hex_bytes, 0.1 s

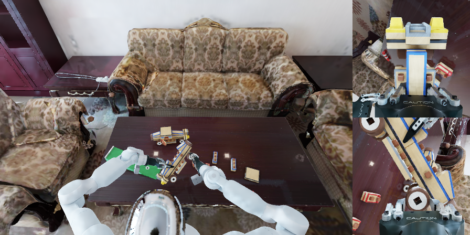R 74 1018 646, -31 52 80, -32 -85 42, 51. L -54 1081 617, 88 47 5, -32 51 80, 31. Camera 1262, -2 71 70, 100 3 0

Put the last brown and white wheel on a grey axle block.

80E80380E800800800E4C800800800800800800FFF
